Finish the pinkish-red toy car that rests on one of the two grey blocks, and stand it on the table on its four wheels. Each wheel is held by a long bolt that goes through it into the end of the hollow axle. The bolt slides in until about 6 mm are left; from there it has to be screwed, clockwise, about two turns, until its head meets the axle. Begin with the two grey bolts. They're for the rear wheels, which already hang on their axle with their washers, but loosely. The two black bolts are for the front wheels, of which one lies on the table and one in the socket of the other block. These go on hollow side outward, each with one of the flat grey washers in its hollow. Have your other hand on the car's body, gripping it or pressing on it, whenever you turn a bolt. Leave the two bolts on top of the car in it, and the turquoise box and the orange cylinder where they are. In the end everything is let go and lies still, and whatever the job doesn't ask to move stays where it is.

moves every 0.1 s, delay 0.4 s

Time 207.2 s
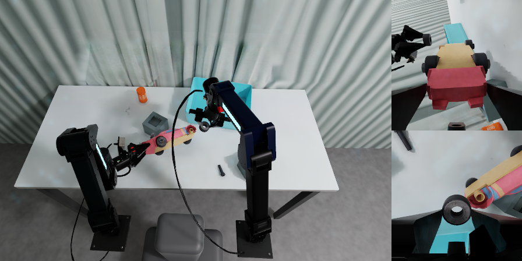C557 R507703385479597509403478509044 L449718365578515561473596511091

R489502500501498501490
R490501501501498501490
R490501501501498501490
R491502501
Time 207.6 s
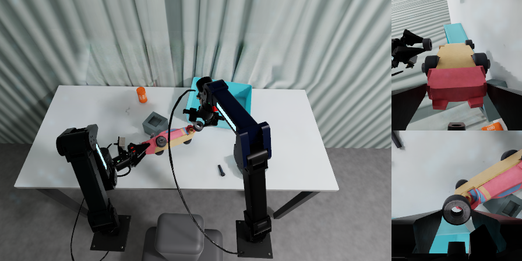C557 R502703385477597508403477504044 L449718365578515561473596511091

R491501501501498501490
R493499501
R496498501
R497498501
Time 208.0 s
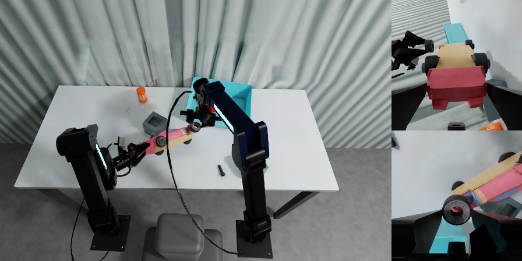C557 R499705385477597508403477501044 L449718365578515561473596511091

R497498501
R498498501
R498497500
R498498500
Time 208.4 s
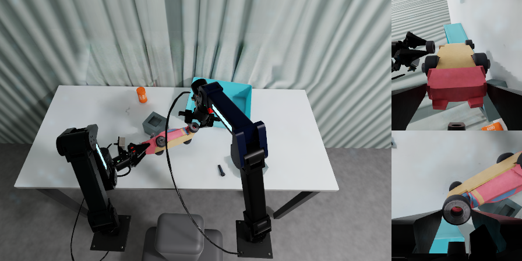C557 R498705385476597508403476501044 L449718365578515561473596511091

R498499500
hold
hold
hold
R500502500
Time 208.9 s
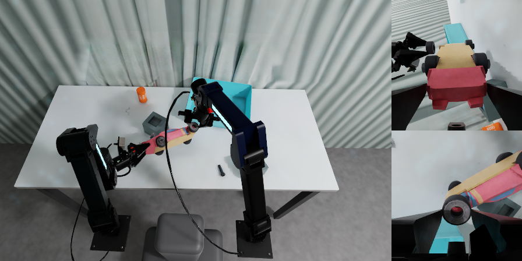C557 R497705385476597509403476500044 L449718365578515561473596511091

R500504500500500499490
R499507501
R498508501
R499509501
R499509501
R499509502
R499509502
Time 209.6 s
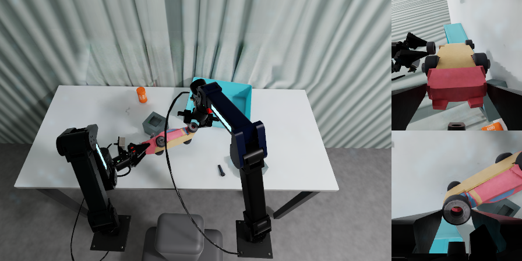C557 R497706385476597508403476500044 L449718365578515561473596511091

R499507502
R499507502
R499508501
R499507500
